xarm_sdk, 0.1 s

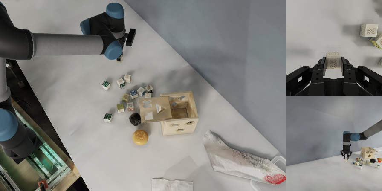R 621 -30 81, -1 1 -100, -87 -50 0, 28. Camera 56 -717 1089, 39 36 -85, 68 -73 0
arm.set_servo_cartesian([620.8, -29.9, 81.1, 179.8, 0.5, -59.9])
arm.set_gripper_position(280)

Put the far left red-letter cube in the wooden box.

arm.set_servo_cartesian([622.7, -30.6, 102.1, 180.3, 0.0, -60.0])
arm.set_gripper_position(117)
